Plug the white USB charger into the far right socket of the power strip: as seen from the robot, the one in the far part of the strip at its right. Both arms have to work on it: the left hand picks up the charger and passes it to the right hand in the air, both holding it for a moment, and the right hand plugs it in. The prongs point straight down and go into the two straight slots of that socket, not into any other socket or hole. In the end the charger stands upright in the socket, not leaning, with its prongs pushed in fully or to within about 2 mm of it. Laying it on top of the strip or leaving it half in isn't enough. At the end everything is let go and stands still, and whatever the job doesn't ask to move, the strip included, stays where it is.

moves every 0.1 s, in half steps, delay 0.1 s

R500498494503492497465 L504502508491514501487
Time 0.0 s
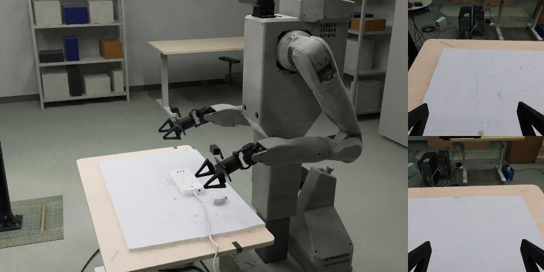C520 R455679752411534470468501595090e607673800 L501684638413538469466499594090e649671697

R498492489504484495465 L510500514480528501487
R498490489507482494478 L516504514474536501493
R493482489508482496500 L524512511474534497500
R494480487506480496500 L520512514475534497500
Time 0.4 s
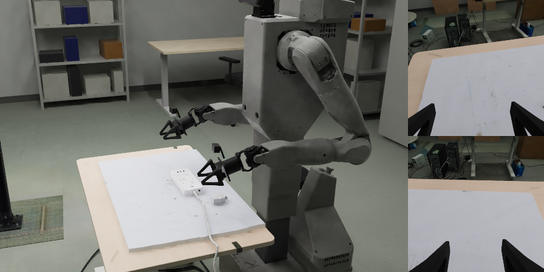C520 R456681750416539462459500591053e604673805 L501683642408533481483509598076e655669687

R494482487506480496500 L519508513475534497500
R495482490508482496500 L518508515475536497500
R495482490508482496500 L518508515477536498500
R494482487506480496500 L518508515477536498500
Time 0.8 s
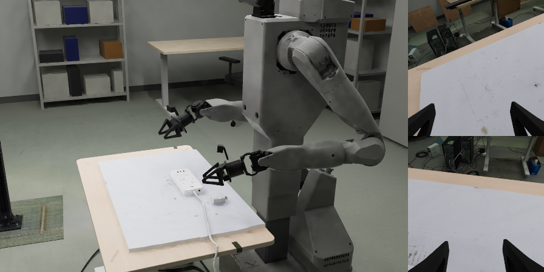C520 R456679747425545452446499584054e596673813 L504684646405532501510527596076e662664668

R494484487506480496500 L518508515478536496500
R493484489506482496500 L518508515478536496500
R495486490508482495500 L518506515478538496500
R495486490508482495500e441490550 L517508517478538496500
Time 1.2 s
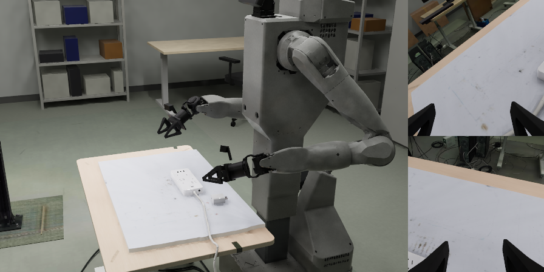C520 R456678744433549445436499577054e589673820 L507685649408534517530539587076e664659654

R493486489506480496500e437488553 L515510516476536495500
R496488488506480496500 L515508516476536495500
R495490490508482495500 L513504516478538496500
R496492488508482495500 L512504513479536494500
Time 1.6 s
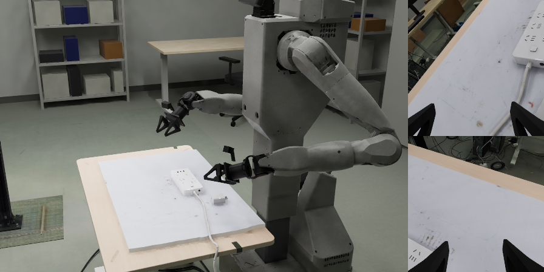C520 R456675742442554439427499568054e578671829 L510687653415541535552549570076e664653640

R494490487507480494500 L512506513477536493500
R493490491507480494500e431476549 L512504513476536495500
R493490491508482495500e428472550 L512504513476536495500
R492490493510482495500 L513504511477536493500
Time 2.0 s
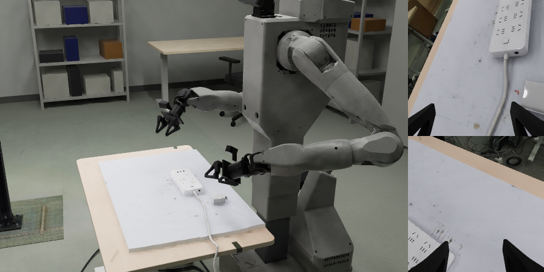C520 R456674739454559434418501558054e568668836 L513689656428550548569556546076e660647626

R492490493508482496500 L512504513477536493500
R493488491506482496500 L509504510477534493500
R495490492507482494500e430464538 L509504510476534495500
R493490491508480495500e423458540 L508502512476534495500
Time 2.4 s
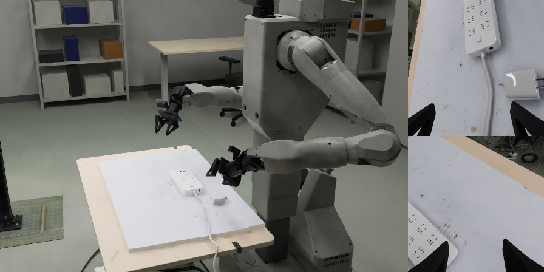C520 R457673736468564430411504545054e554662843 L516691660445563556581557515076e652642615

R489488496510480497500 L508502512476534495500
R486488497508482496500 L507502511476534495500
R490488492508484495500 L505500510476534495500
R493490491508482495500e428454527 L505500510475534497500
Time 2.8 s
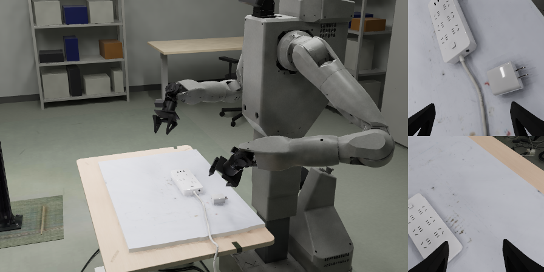C520 R457672735479568430406506534054e543656848 L519694662461573556584553490076e645641608

R491486490506482496500e426448528 L503500510475534497500
R485484499508482496500 L505502510474534497500
R484484498508484496500 L502502511475532497500
R486482493507482498500 L501500513475532499500
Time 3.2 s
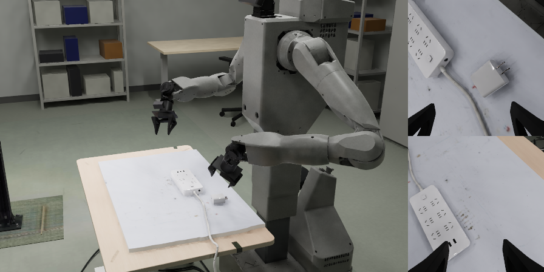C520 R458672732492572431403510522054e531649852 L522696664477584549580545461076e637641605

R491488490508482496500e436456506 L502502511475532499500
R488488491508482496500e436454506 L501504515477532500500
R480480497505484498500 L501506515477532500500
R479478494505484498500 L500506513477532500500
